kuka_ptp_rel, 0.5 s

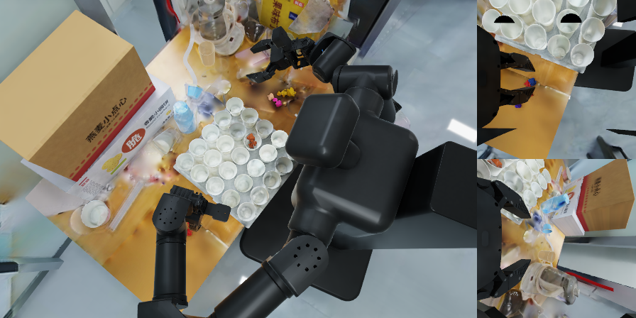R joints 27 -10 -35 -155 -7 68 42, 377 -341 162, 79 22 -57, 27 -96 -1, 108. L joints -91 65 -109 -122 -19 -22 -77, 303 232 74, -1 4 -100, -12 99 4, 44. Camera 135 281 1184, 11 -26 -96, -91 -41 0

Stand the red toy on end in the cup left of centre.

L: PTP_REL {A1 -0.82, A2 -8.56, A3 -0.06, A4 5.76, A5 -5.24, A6 -28.25, A7 -2.11}
L: GRIP(44.2)
